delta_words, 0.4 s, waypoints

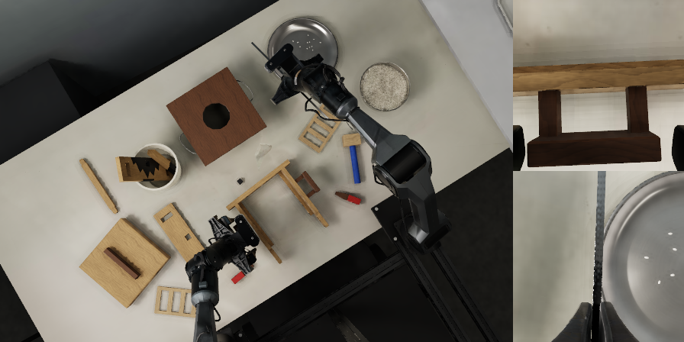R 88 1236 368, -24 92 31, 72 -5 69, 4. L -33 1275 -47, 33 91 24, 57 1 -82, 87. Camera 1331, 0 100 10, 100 0 0

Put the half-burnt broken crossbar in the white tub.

R right 21 down 20 away 54 ccw 1 tipleft 2 close 4 L left 7 up 17 tipaway 1 ccw 2 tipright 1 open 1
